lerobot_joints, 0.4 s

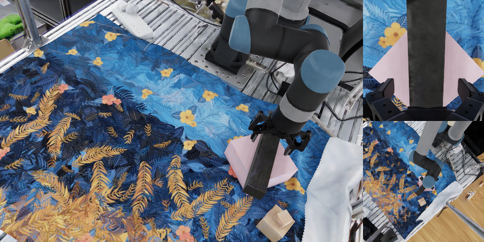R joints -160 -84 125 -130 -90 -168, 370 274 124, -1 -1 -100, -13 99 -1, 85. Camera 913 215 776, -57 -22 -79, -51 85 13
{"j1.pos": -160.4, "j2.pos": -84.1, "j3.pos": 124.7, "j4.pos": -130.3, "j5.pos": -90.1, "j6.pos": -167.9, "grip.pos": 100}

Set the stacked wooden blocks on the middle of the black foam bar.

{"j1.pos": -160.3, "j2.pos": -86.5, "j3.pos": 122.8, "j4.pos": -126.3, "j5.pos": -90.1, "j6.pos": -167.8, "grip.pos": 100}
